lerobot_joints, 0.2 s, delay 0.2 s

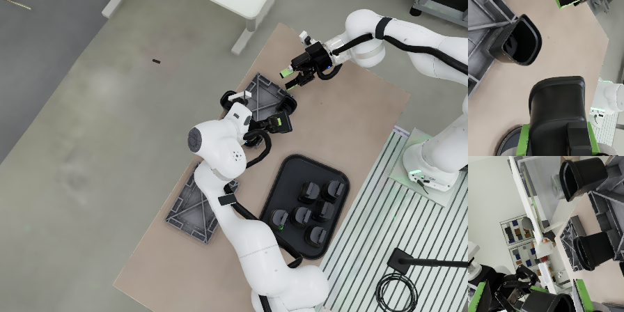R joints -14 1 5 -132 98 115 -28, 606 -289 212, 51 84 -19, -32 -2 -95, 77. L joints -11 54 -42 -48 -18 97 15, 564 -134 213, -43 -65 -63, -55 -37 75, 46. Camera 465 289 1528, 11 -19 -97, -86 -51 0
{"right_j1.pos": -14.0, "right_j2.pos": 0.8, "right_j3.pos": 5.5, "right_j4.pos": -132.4, "right_j5.pos": 98.3, "right_j6.pos": 114.6, "right_j7.pos": -27.6, "right_grip.pos": 88, "left_j1.pos": -10.5, "left_j2.pos": 53.7, "left_j3.pos": -42.1, "left_j4.pos": -47.8, "left_j5.pos": -17.6, "left_j6.pos": 97.2, "left_j7.pos": 14.6, "left_grip.pos": 53}

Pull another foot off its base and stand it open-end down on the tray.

{"right_j1.pos": -11.0, "right_j2.pos": -6.1, "right_j3.pos": 9.1, "right_j4.pos": -134.5, "right_j5.pos": 84.7, "right_j6.pos": 133.2, "right_j7.pos": 0.3, "right_grip.pos": 87, "left_j1.pos": -11.0, "left_j2.pos": 33.2, "left_j3.pos": -38.8, "left_j4.pos": -74.9, "left_j5.pos": -3.8, "left_j6.pos": 103.0, "left_j7.pos": 24.1, "left_grip.pos": 6}
